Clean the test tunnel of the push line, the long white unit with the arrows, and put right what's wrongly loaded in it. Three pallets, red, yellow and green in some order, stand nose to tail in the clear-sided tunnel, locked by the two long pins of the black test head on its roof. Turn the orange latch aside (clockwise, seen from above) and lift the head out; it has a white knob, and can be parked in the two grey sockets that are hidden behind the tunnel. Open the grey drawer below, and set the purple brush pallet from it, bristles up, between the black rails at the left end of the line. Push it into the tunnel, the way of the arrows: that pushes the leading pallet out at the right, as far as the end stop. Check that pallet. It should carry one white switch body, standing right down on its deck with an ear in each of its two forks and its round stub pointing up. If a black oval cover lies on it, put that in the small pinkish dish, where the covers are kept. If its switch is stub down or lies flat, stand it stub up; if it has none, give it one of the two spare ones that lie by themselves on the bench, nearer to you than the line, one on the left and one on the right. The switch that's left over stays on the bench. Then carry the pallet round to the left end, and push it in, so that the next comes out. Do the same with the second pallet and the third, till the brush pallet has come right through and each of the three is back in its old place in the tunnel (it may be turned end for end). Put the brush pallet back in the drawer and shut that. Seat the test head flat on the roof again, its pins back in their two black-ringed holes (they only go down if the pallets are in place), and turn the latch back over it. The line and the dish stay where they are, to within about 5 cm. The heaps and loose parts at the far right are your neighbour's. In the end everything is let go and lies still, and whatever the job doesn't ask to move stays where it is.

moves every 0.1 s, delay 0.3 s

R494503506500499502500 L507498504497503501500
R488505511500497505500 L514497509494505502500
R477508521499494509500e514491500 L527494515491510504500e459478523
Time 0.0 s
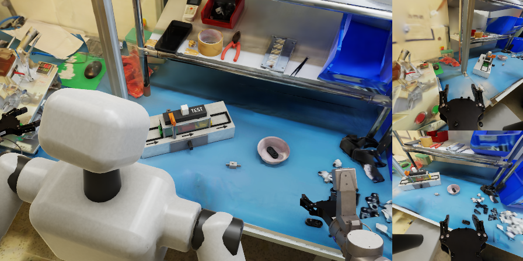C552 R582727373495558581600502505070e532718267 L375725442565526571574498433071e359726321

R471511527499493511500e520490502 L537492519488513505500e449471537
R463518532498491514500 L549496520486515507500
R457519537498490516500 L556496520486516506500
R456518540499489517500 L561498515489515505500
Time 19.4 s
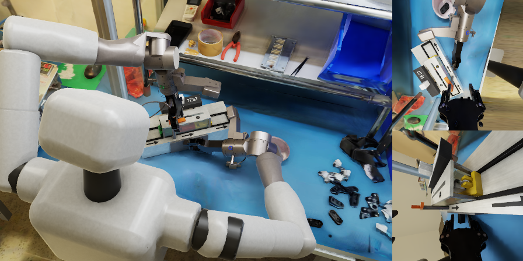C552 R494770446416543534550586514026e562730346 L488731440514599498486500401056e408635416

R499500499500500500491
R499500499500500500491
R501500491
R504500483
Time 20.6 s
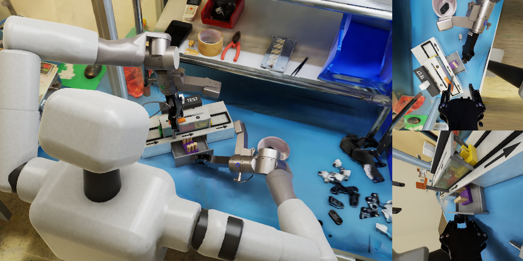C552 R500770427416543534550585515022e571722329 L488731440514599498486500401056e408635416

R501500489
R500500495
R499500498
hold
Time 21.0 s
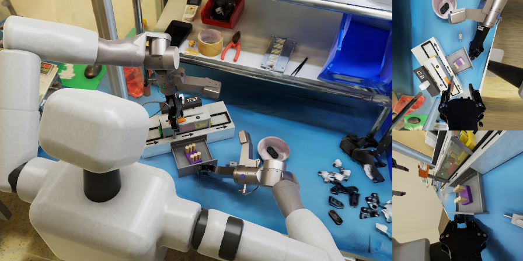C552 R502770420416543534550585515022e574718322 L488731440514599498486500401056e408635416

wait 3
R499500499500500500519
R499500499500500500519
R499500500500500500514
hold
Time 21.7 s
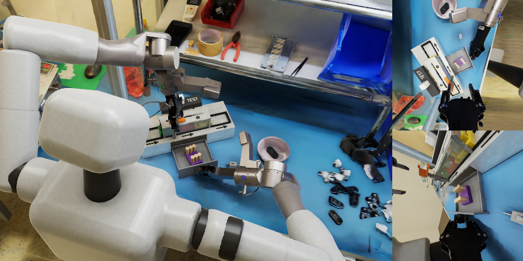C552 R502770419416543534550585515026e574717322 L488731440514599498486500401056e408635416

hold
hold
hold
R507496497 L501504499501504500500
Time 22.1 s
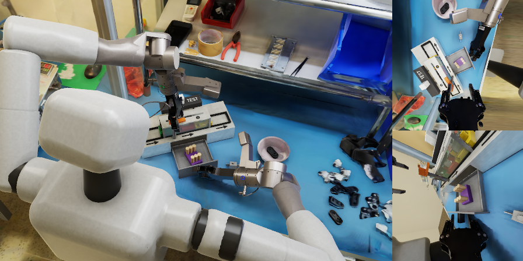C552 R502770419416543534550585515040e574716321 L488731440514599498486500401056e408635416

R515492494 L502508499501508501500
R528487488 L504516496500513502500
R535483483 L507521497501517502500
R540484484501500498500 L508527496501521503500
R539484486502499498500 L509531496502525504500e517522512
R533489499506498495500 L510533496502526504500e517526514
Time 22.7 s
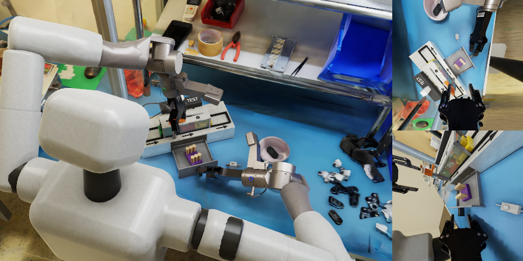C552 R511765414416542534549586516040e577710318 L490736440512599498468502405056e412637417

R527493511510498492500 L513533492500526503500
R525491522516495490500 L511532493501526503500
R528491528520494488500 L509531496501525504500e517526509
R529488535523493488500 L508526496501520504500e512527510
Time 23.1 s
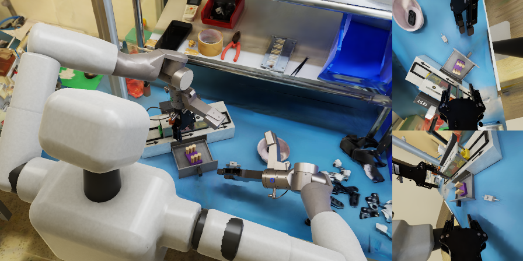C552 R525760414418545535555579528040e579703316 L495750438505600499430503428056e420646421

R530488536524492487500e496517517 L510522493500516501500
R531488537525493486500e496516519 L507515495500512501500
R531488536525493487500 L503511498500507501500
R530488535523493487500 L501506500500503500500e496514508
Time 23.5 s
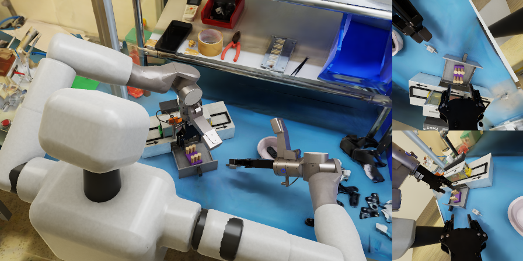C552 R536756427422548541562553558040e578707321 L498760437501600500413501451056e425653423

R530489535523493487500 L500503499e493514509
R526490530520494489500 L502501496
R522492526516495491500 L501500497
R515494518511497493500
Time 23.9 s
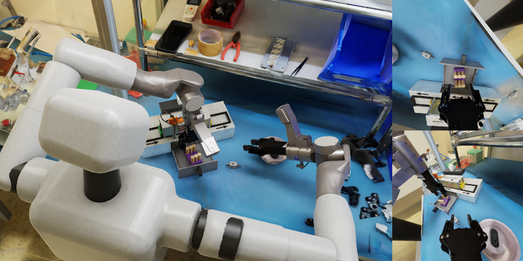C552 R546753439426547547562521576040e577711328 L498762438500600501411501455056e426656424

R511495513507499496500
R506498506504499498500 Le497507504
R503499502 Le497507504
Re502495500 L501501497
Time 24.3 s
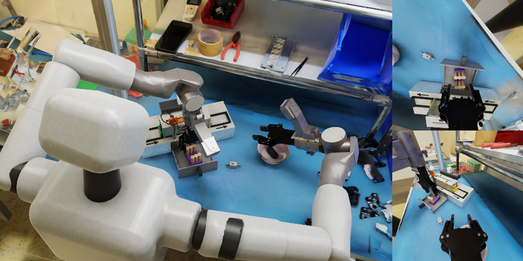C552 R553750447428545552558500581040e576713335 L498762437500600501410501455056e425658426

hold
R503501500
R502500500
hold
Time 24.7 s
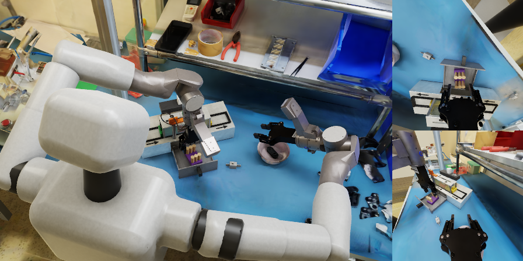C552 R553750447427545552558500582040e576712336 L498762437500600500411501455056e424659426

hold
hold
hold
L500508499
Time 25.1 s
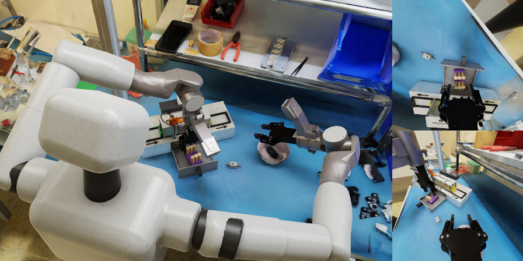C552 R553750447428545552558499581040e576712336 L498762437500600500411500455056e425660426

L501515498
L501523499
L501528501
L500524501
L499517500e500519505
L500508501500499501474e498514504
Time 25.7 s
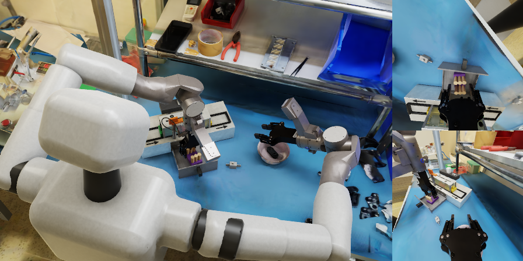C552 R553750447428545552558499581040e576712336 L499771436500600500411500455056e426665427

L501503499499499500474
L502500501500500499483
L501500500500500500491
L501500500500500500491
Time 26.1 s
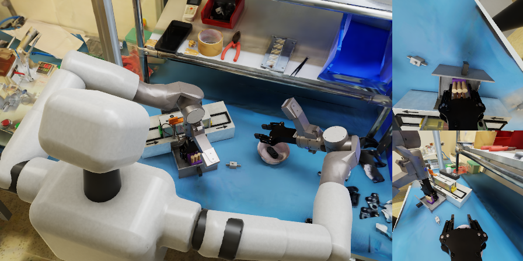C552 R553750447428545552558499581040e576712336 L498774436499600500411500455040e426669428

L501500500500500500491
L501491500
L501481500
L502467500
L502459500
L497464500501497499490
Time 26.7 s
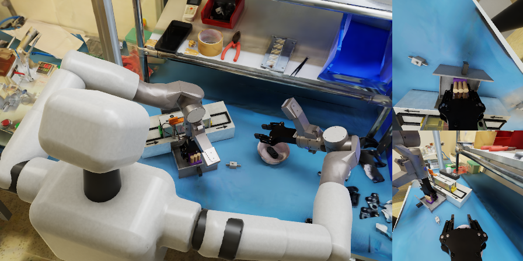C552 R553750447428545552558499581040e576712336 L498771436499600499411499455040e425666428

L491473500501494499490
L480484497500488500490
L473490495501483500490
L463492493501477500490
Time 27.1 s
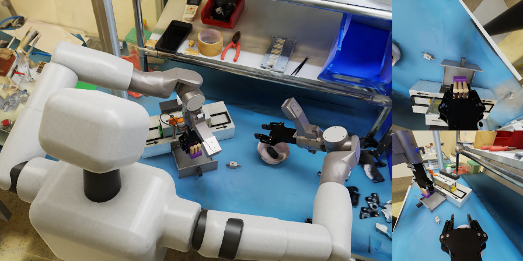C552 R553750447428545552558499581040e576712336 L495757435500600500415499448040e419659428

L457491490500473499490
L458493496500472499490
L462495501500472500490
L469498508500471500490e471504501
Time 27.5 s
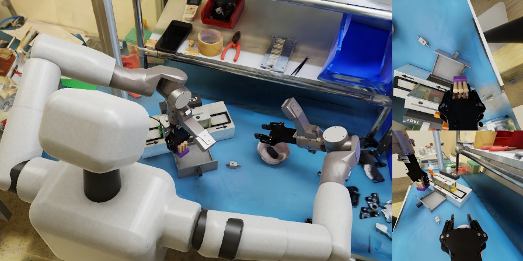C552 R553750447428545552558499581040e576712336 L482754432500600500435500424040e408657429

L475501513500471499490e475508501
L475501519501471500490
L476502518500471500490
L480502529502473501490e495483493
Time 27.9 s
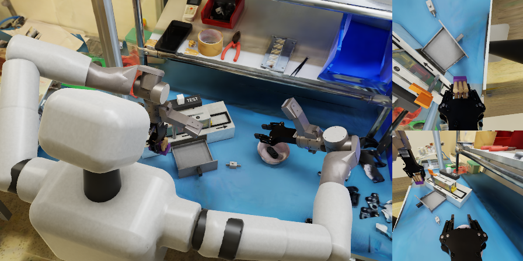C552 R553750447428545552558499581040e576712336 L468753435500600500473500404040e395657429

L485502538502474501490e500488495
L491502536502480500490
L494503531502485500490
L499507519501491500490e514490497
